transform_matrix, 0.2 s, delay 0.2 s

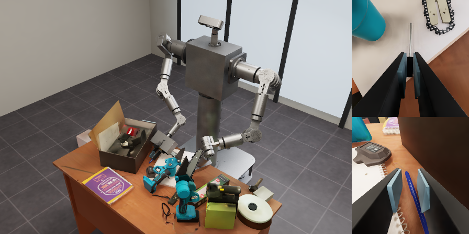R 490 -44 30, 82 -9 -57, -10 -99 0, 21. L 463 210 33, -6 -51 -86, -96 26 -9, 8. Camera 1501 1045 1330, -62 -55 -56, -67 75 0
right matrix: 0.563 -0.103 0.820 0.490 -0.058 -0.995 -0.085 -0.044 0.824 0.000 -0.566 0.030; gripper: 0.021
left matrix: -0.268 -0.961 -0.061 0.463 -0.819 0.261 -0.510 0.210 0.507 -0.087 -0.858 0.033; gripper: 0.008

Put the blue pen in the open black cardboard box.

right matrix: 0.552 -0.109 0.827 0.490 -0.062 -0.994 -0.089 -0.050 0.831 -0.002 -0.556 0.018; gripper: 0.022
left matrix: -0.268 -0.961 -0.062 0.462 -0.820 0.261 -0.510 0.210 0.506 -0.086 -0.858 0.032; gripper: 0.000
